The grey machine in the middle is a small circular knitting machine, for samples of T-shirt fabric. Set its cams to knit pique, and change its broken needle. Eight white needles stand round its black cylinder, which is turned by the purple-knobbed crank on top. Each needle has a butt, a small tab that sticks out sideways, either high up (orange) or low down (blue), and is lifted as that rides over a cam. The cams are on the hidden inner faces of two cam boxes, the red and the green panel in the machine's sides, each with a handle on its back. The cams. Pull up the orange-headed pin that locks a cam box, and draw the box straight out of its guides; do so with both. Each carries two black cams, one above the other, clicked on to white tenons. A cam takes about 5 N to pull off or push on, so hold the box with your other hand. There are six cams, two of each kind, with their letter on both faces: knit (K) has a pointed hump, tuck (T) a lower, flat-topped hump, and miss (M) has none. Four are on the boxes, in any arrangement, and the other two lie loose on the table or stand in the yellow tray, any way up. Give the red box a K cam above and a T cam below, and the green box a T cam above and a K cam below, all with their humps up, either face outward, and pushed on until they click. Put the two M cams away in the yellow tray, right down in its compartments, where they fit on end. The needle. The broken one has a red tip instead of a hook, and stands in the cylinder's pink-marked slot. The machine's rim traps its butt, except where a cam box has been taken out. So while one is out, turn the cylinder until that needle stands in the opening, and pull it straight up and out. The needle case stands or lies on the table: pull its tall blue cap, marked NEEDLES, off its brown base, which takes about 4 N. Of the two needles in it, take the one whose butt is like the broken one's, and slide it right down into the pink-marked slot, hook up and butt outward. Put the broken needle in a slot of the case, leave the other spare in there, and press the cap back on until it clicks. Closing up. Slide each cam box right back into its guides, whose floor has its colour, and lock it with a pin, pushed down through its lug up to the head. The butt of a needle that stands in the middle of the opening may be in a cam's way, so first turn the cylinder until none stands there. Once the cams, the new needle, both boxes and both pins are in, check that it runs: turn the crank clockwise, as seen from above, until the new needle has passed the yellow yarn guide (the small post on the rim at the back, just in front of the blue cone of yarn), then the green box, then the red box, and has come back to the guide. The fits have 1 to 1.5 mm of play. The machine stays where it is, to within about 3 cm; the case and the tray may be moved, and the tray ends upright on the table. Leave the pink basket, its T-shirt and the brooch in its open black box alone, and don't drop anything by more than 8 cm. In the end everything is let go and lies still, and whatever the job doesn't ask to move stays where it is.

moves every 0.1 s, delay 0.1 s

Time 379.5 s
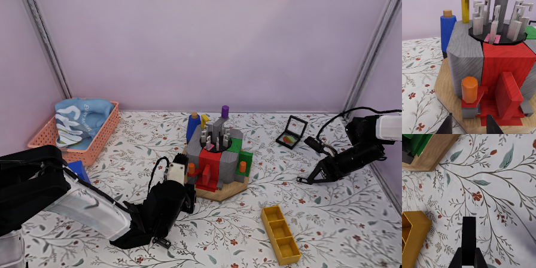C540 R576654376434575501567559546013 L488644372529527592595500470036

R471482479458528487490
R472482477458529485490
R473482476460529482490
R474481474461530480490
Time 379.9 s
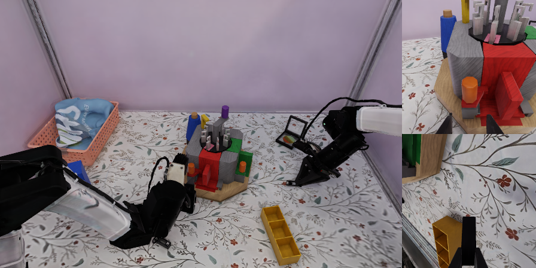C540 R566650370440579488578561511013 L488644372529527592595500470036

R476482471463530477490
R478482469464531474490
R481482467466531472490
R482482467468532470490
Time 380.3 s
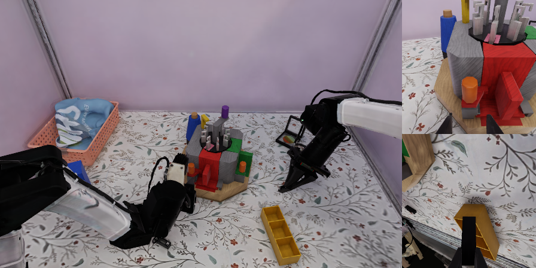C540 R556645363451584475586543474013 L488644372529527592595500470036

R481484472474529472490
R478487477481526474490
R484499480486517480490
R490511481489510485490
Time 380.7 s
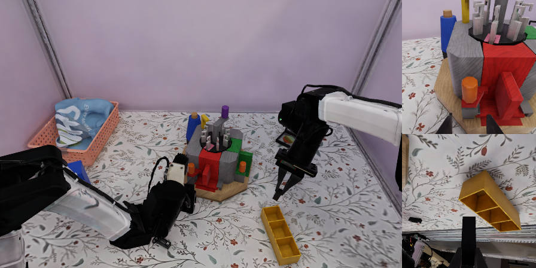C540 R548640355463587467584515448013 L488644372529527592595500470036

R499513488492506489490
R504512493494504492490
R506508497496503494490
R505505498497502496490
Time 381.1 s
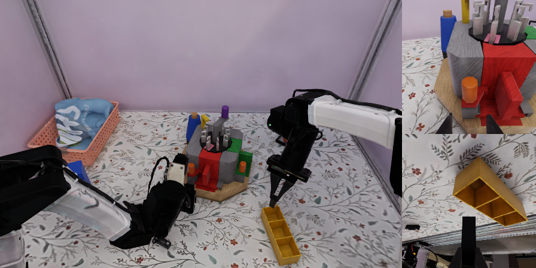C540 R545642351468588463581505442013 L488644372529527592595500470036

R505505498498501496490
R504505498498500497490
R504504498498500497490
R503503499
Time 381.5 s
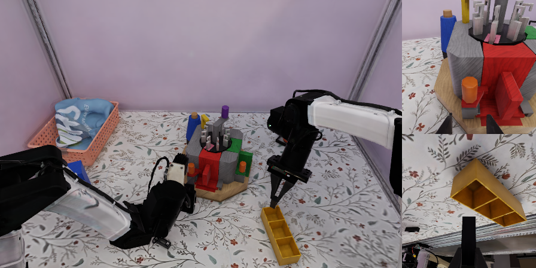C540 R546642351470588463581503441013 L488644372529527592595500470036

R502502498
R502500498
R501498498
R501498499
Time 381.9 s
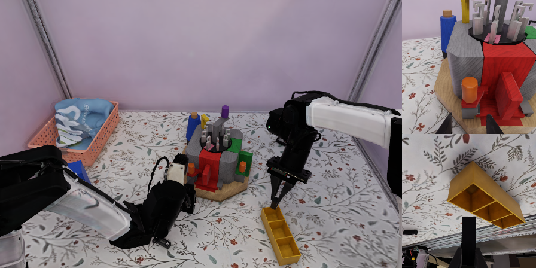C540 R546643351471588462581501441013 L488644372529527592595500470036

hold
hold
hold
hold
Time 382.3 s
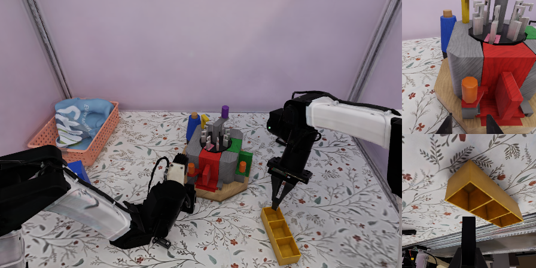C540 R546643351471588461581501441013 L488644371529527592595500470036

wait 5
R498510504502500501490
R497520506504500501490
R497529506504500501490
R498532505503501500490
R497526506
R498523504502501500490
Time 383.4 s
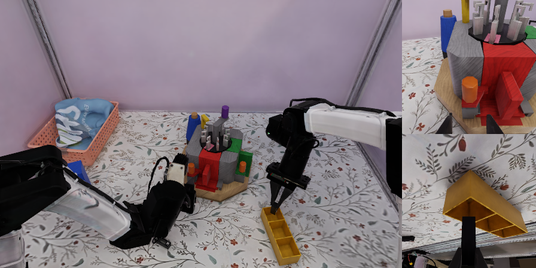C540 R546650351471588463581501441013 L488644371529527592595500470036

R499520501501500500490
R500518498499500499490
R501516498
R500516499
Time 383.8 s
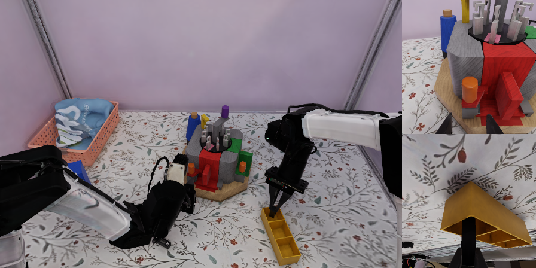C540 R546654351471588462581501441013 L488644371529527592595500470036

R500515499
R500515499
R501515498499500499490
R501513498
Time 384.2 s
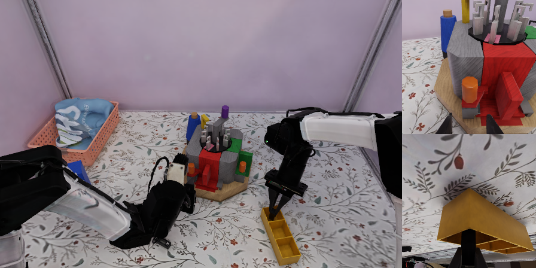C540 R547656350472588462581500441013 L488644371529527592595500470036

R500510499
R500508499
R500506499
R500506499
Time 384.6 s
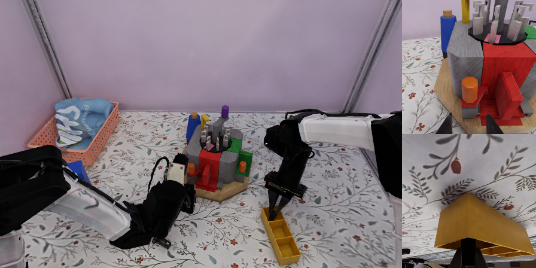C540 R547657350472588461581500441013 L488644371529527592595500470036

R500506499
R500506499
R500504499
R500502499
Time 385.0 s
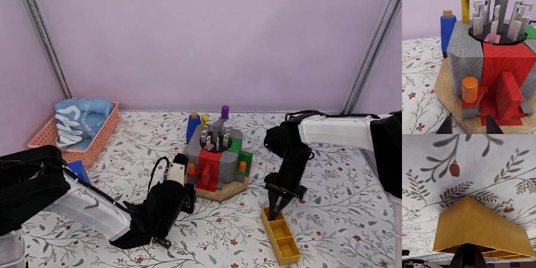C540 R547658350472588461581499441013 L488644371529527592595500470036

hold
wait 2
R499500500500500500514 L480493500498497503500
R500500500500500500509 L461487500497495506500
R503490493497500499508 L451475512498491504500
